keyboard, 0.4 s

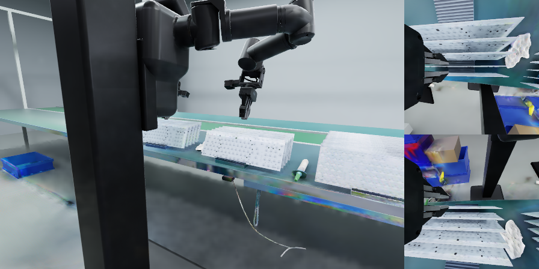R 185 118 950, -23 91 -34, 51 41 76, 20. L -221 169 1287, -19 92 -35, -43 -39 -81, 19. Camera 321, 0 21 98, 100 0 0

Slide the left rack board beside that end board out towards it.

L> r24
